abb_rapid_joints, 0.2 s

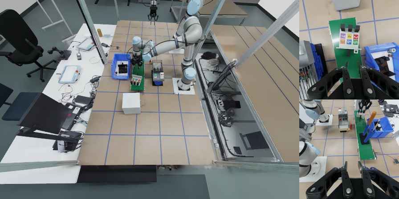R joints 56 -105 103 -73 -66 -125, 395 -345 352, 2 47 -88, 100 -3 0, 40. L joints -91 -104 -101 -61 95 277, 569 253 174, 5 9 -99, 99 -15 4, 34. Camera 461 1142 1032, -4 -49 -87, -100 0 5
T_ROB_R: MoveAbsJ [56.3,-104.9,103.1,-73.0,-66.4,-124.9], vmax, fine, tool0;
T_ROB_R: g_MoveTo 40.1;
T_ROB_L: MoveAbsJ [-90.9,-104.2,-101.4,-61.1,95.2,276.9], vmax, fine, tool0;
T_ROB_L: g_MoveTo 33.8;

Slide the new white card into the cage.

T_ROB_R: g_MoveTo 39.9;
T_ROB_L: MoveAbsJ [-88.7,-104.6,-103.8,-59.7,95.5,282.9], vmax, fine, tool0;
T_ROB_L: g_MoveTo 34.5;
